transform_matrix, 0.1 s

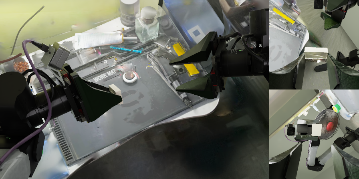R 337 -93 194, 25 87 -42, -63 -19 -76, 59. L 310 56 189, 39 -92 -10, -66 -35 67, 41. Camera 53 35 806, 39 -4 -92, -11 -99 0
right matrix: 0.739 -0.625 0.250 0.337 -0.453 -0.187 0.872 -0.093 -0.498 -0.757 -0.422 0.194; gripper: 0.059
left matrix: 0.647 -0.657 0.388 0.310 0.191 -0.352 -0.916 0.056 0.738 0.667 -0.102 0.189; gripper: 0.041

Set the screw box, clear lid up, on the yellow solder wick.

right matrix: 0.830 -0.521 0.201 0.321 -0.446 -0.403 0.799 -0.112 -0.335 -0.753 -0.567 0.185; gripper: 0.060
left matrix: 0.655 -0.574 0.491 0.286 0.121 -0.562 -0.818 0.095 0.746 0.595 -0.299 0.159; gripper: 0.031
